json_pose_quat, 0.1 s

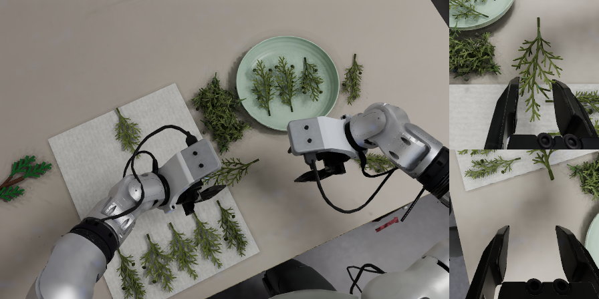R 257 -140 99, 10 63 -77, 98 -20 -4, 46. L 288 -11 86, 5 -76 -65, -100 -2 -5, 32. Camera 89 54 926, 27 -11 -96, -36 -93 0
{"right": {"position": [0.257, -0.140, 0.099], "rotation": [0.229, -0.733, -0.589, -0.254], "gripper": 0.046}, "left": {"position": [0.288, -0.011, 0.086], "rotation": [0.278, 0.642, -0.642, 0.314], "gripper": 0.032}}

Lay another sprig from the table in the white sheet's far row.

{"right": {"position": [0.255, -0.180, 0.086], "rotation": [0.222, -0.757, -0.555, -0.262]}, "left": {"position": [0.308, -0.001, 0.086], "rotation": [0.256, 0.671, -0.601, 0.350], "gripper": 0.000}}
